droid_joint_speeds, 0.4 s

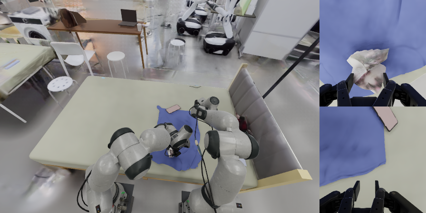R joints 0 23 -4 -113 9 158 -96, 709 -340 677, 37 2 -93, 92 -9 37, 35. L joints -58 26 8 -117 -1 126 0, 338 -90 566, -14 24 -96, -76 -64 -4, 65. Camera -57 -1 1655, 63 4 -77, 10 -99 3

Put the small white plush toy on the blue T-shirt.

[0.00, 0.00, 0.00, 0.00, 0.00, 0.00, 0.00, 0.61, 0.00, 0.04, 0.00, 0.01, -0.01, 0.03, 0.01, 0.70]
